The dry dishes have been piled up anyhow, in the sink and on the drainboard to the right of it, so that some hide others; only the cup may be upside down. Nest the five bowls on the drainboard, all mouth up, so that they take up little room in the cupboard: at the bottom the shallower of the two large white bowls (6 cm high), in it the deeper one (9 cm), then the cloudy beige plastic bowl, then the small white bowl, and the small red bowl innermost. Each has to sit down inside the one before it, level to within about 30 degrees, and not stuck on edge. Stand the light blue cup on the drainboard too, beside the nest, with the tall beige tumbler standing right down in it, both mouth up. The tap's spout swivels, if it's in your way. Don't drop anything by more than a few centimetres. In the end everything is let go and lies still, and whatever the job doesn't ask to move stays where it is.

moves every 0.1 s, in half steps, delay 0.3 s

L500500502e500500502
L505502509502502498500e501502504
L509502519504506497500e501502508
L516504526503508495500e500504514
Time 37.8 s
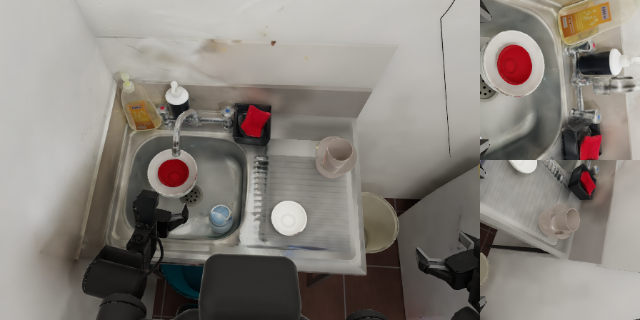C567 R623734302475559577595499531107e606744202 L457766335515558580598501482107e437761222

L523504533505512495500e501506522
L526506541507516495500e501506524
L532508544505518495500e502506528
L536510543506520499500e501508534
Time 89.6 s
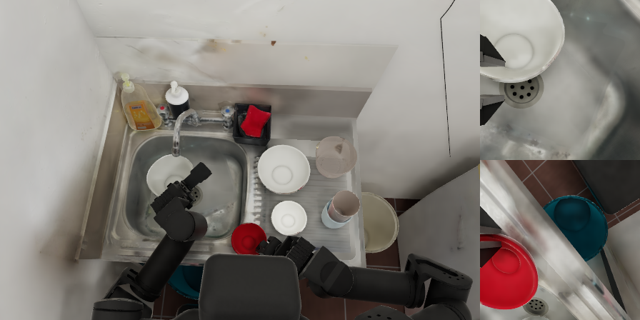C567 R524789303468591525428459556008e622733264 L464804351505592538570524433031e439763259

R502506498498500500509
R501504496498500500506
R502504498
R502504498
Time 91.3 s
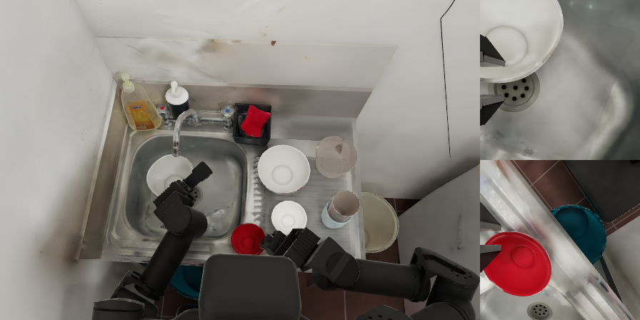C567 R528781305471594520428465560016e624729267 L464814354506593537570523432031e443763259

R581464616492518499507e506480511 L496496503502500502480
R586474607490518501505 L502498502500500500495
R597486600488518500506 L502498502500500500495
R600490597488518498500 L500496502500502500495
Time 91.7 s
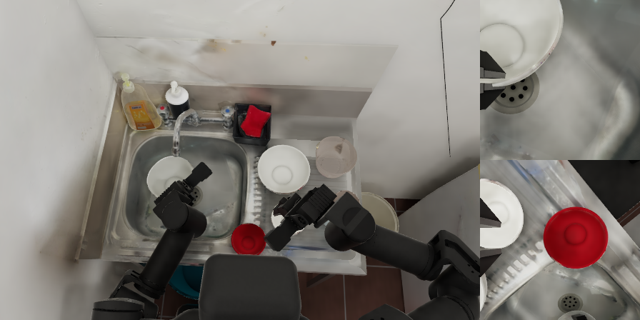C567 R539771326473595515434471569024e625722272 L464817355506593537570522432005e443763260

R607494586488518498505 Le485496506
R610492580488518500500
R614492567488518500500
R615492557488516500500
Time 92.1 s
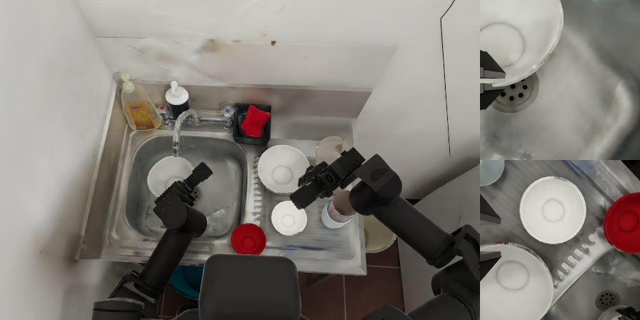C567 R558770345475596508442478579030e626718274 L464817355506593536570522432005e443763260

R601494541490514499500
R585494531492512499500
R555494519496506501500
R534494513498504500500
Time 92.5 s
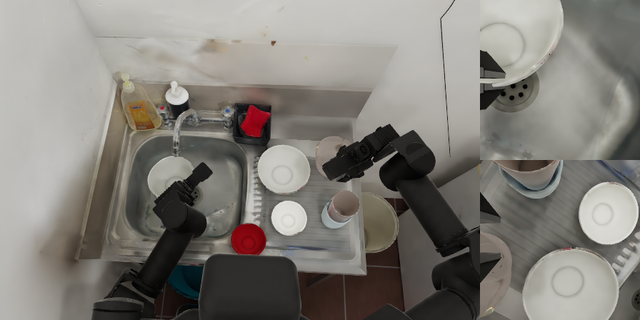C567 R581770357476597501451487586033e625715277 L464817355506593536570522432005e441763261

R513494508
R503496506
R496496503
R498496500
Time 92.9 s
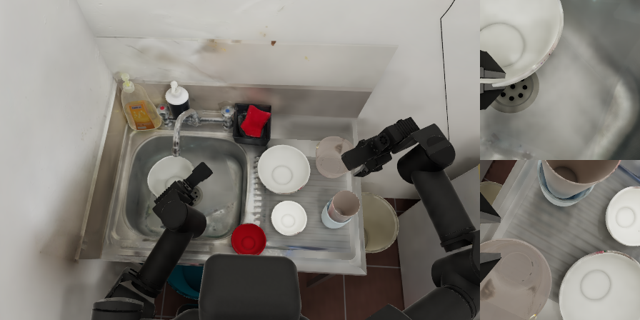C567 R592769360476597499455490589033e625714279 L464817355506593536570522432005e441763261

R496496501
R496496501
hold
hold
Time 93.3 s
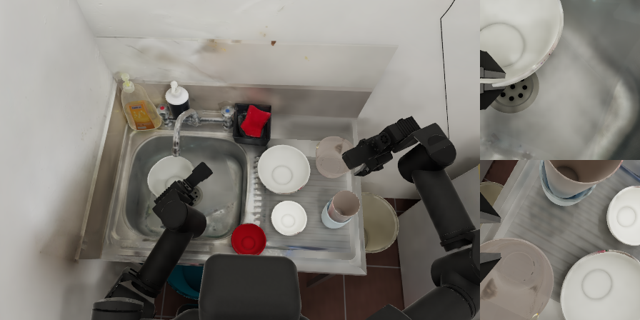C567 R592769360476597499455490589033e625713279 L464817355506593536570522432005e441763261

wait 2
L512486498504502499495
L522472497508504499495
L540450494514510498495
L551436491516516500495
L563422489518518499495
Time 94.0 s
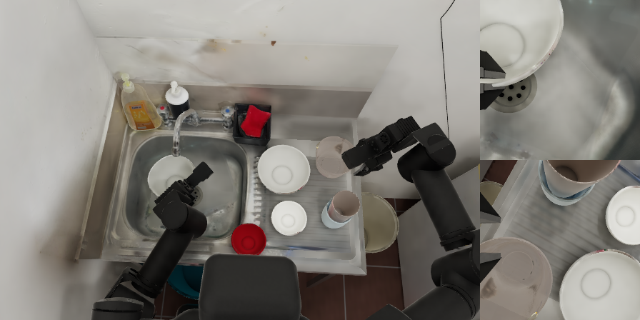C567 R592769360476597499455490589033e625713279 L466815355507592538569523432005e441763261

L567416487520518497495
L573412490520522497495
L575410490518524498495
L585412490511532494495
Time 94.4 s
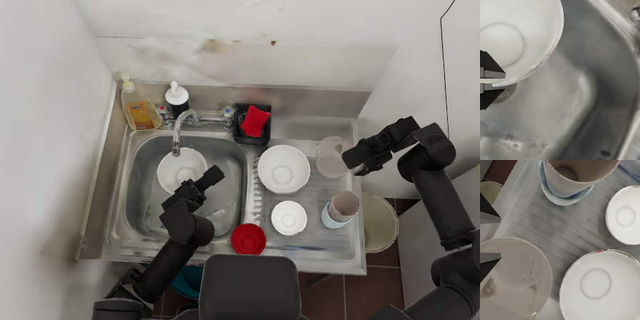C567 R592769360476597499455490589033e625713279 L476801354512587548562531428005e440763259

L594412491505538493495e508490541
L600410494499546492495e516484558
L606412493495548491495
L608416495495550495495
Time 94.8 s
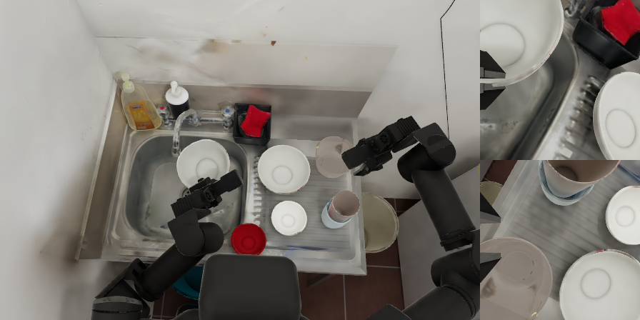C567 R592769360476597499455490589033e625713279 L492784351525582552548536420005e439761264

L613420496496552499495
L609442497495552511495e531438607
L605458498497550519495e538426610
L583476503499540524495
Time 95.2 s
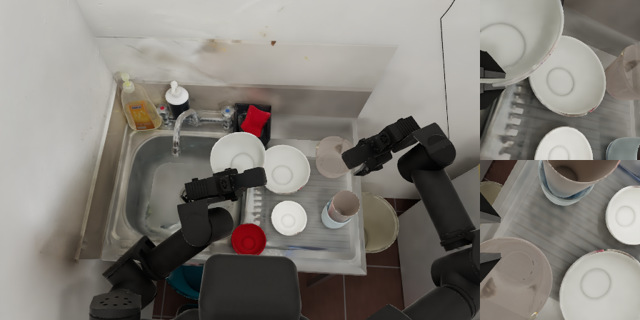C567 R592769360476597499455490589033e625713279 L514768348545583534518529406005e443756278

L567486505501530522495
L545496502500520516495
L528498500499512510495e509458539
L512498500501504504495e498470527
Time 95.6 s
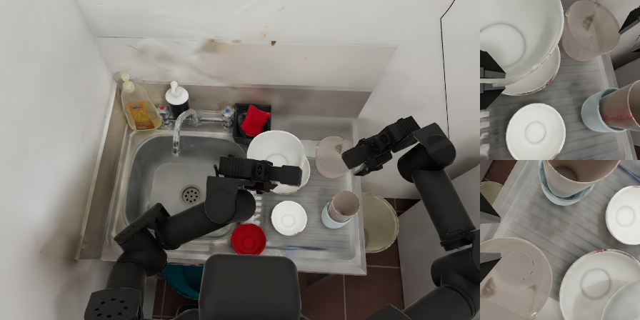C567 R592769360476597499455490589033e625713279 L533762346542589517484525405005e450745295

L499496506
L499498504
hold
hold
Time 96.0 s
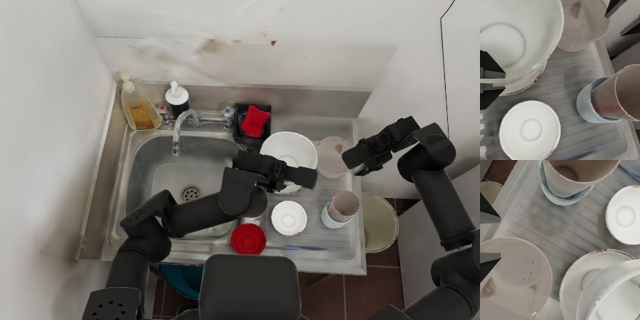C567 R592769360476597499455490589033e625713279 L538762346538592513475524406005e453739301

L503516504504500497495
L503532508507500495495
L500558502
L498572498e482516484
L497570496e482510490
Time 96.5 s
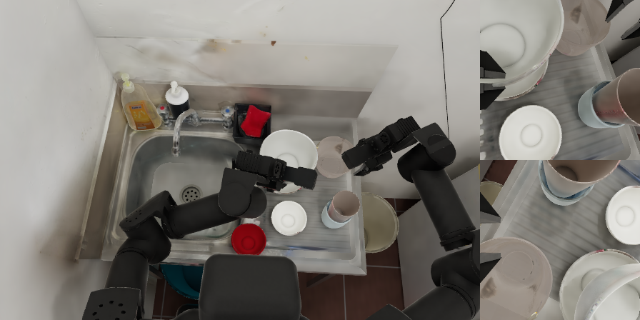C567 R592769360476597499455490589033e625713279 L539763347539591517475527407005e453740300

L494558501
L498542500
L497536496
L497520496500500500517
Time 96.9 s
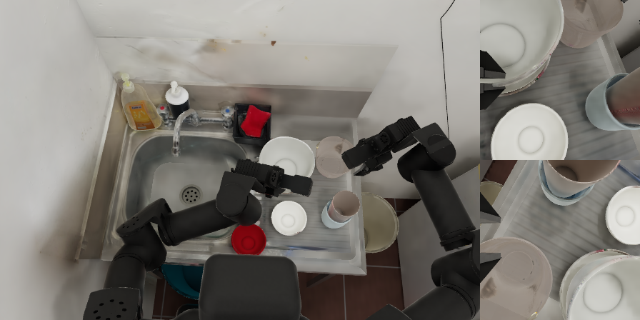C567 R592769360476597499455490589033e625713279 L539775348540590517476529407005e450744296

L498510498498500500517
L499504496498500500513
L498506498
L500504498
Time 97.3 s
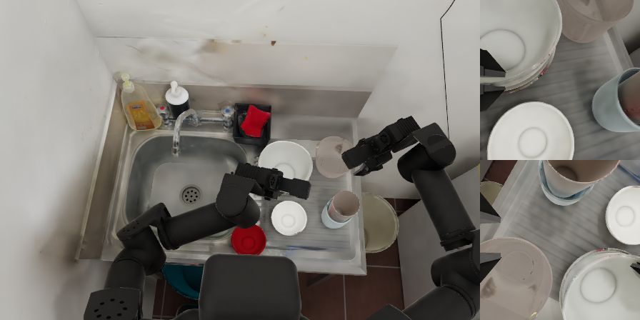C567 R592769360476597499455490589033e625713279 L539780348540590518476529407013e450745295

L499504496
L499504496
L498504498
hold
hold
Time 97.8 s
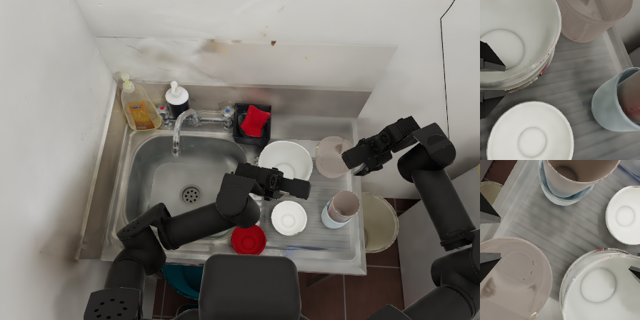C567 R592769360476597499455490589033e625713279 L539780348540590518476529407020e450745295

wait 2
R496518501 L494486497
R492536501 L487472496
R490556497 L475446495504498499500
R487566496 L463430493504496497500
R489556495 L439448500511478490500
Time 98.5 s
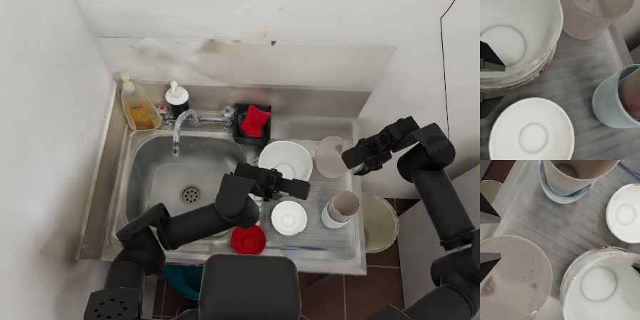C567 R591770361476597500455489589033e624714279 L538780347539590516476527407020e449745295

R491542495 L417472512518460485500e437518466
R497522496500500498468 L408498503516456486500e440534444
R499512496500500498468 L408504503516456484500
R500506498500500500480 L409510501516454482500
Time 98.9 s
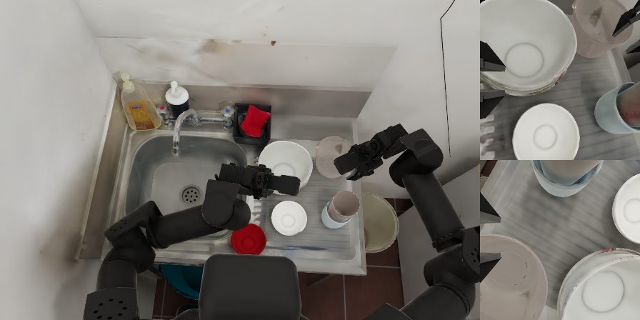C567 R589780361476597500455489589033e622717280 L528769347541587526488534407021e442745294

R502506498 L407510501516452484500
R503506495 L413510498514456484500e497554391
R503506495 L415510500514458484500e515556377
R501506496 L431516496508464485500
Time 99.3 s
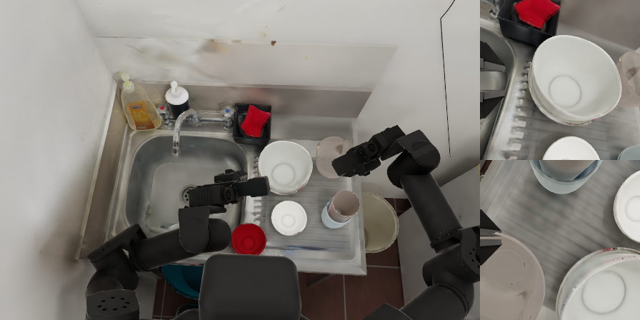C567 R588782361476597500455489589003e622718280 L509768350537577552524546414021e433753280

R501506496 L445514494506470487500
R501506496 L465506497505480491500
R502504498 L479504495503488494500e524514454
R502504498 L492498499502496498500e520510471
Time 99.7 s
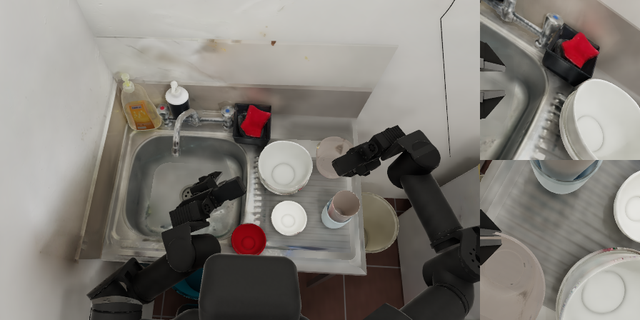C567 R588782361476597500455489589003e622718280 L493769351527567569551551430021e433761261

R502504498 L498502498
R502504498
R502504498
R502504498
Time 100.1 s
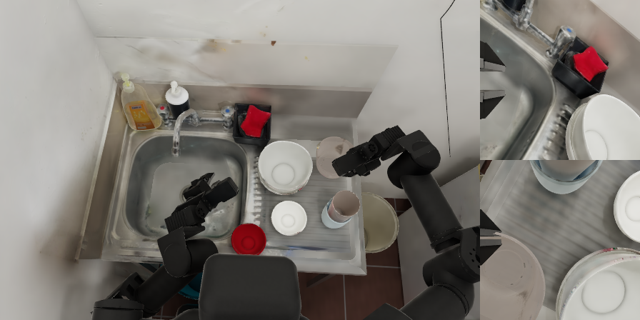C567 R588782361476597500455489589003e622718280 L489770351524565572557550435021e436763253

R502504498
R502504498
R502504498
R502504498
R502504498
R502504498
R502504498
R502504498
R502488498
R502472498
R502440500
R499414504502498502499
R481394509506492501499
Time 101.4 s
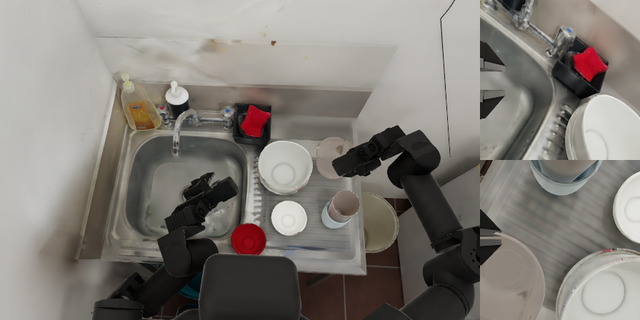C567 R589781360477597499455490589003e622717280 L489770351524565572557550435021e437763253

R465390507506488501499
R426404502509480505499
R399422500509474505499
R380446494507470505499
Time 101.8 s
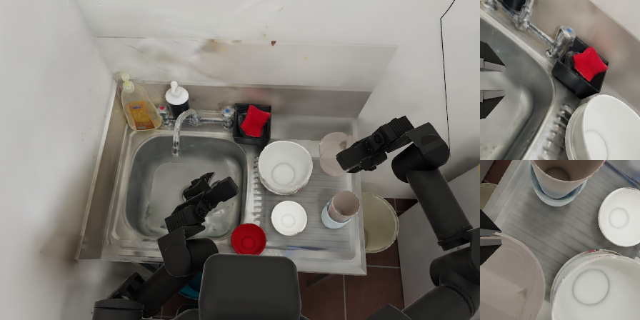C567 R587766359477597497452491587003e624714280 L489770351524565572557550435021e437763253

R378458495509470505499
R394478493507474505499e474488534
R412490494506478503499e478484529
R445496498504486501499
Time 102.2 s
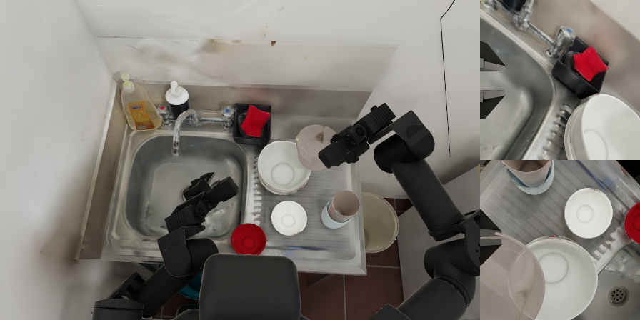C567 R568754358475597497438487578003e620712285 L489770351524565572557550435021e437763253

R460494500504490501499
R480494503504494501499
R490492503
R497492505
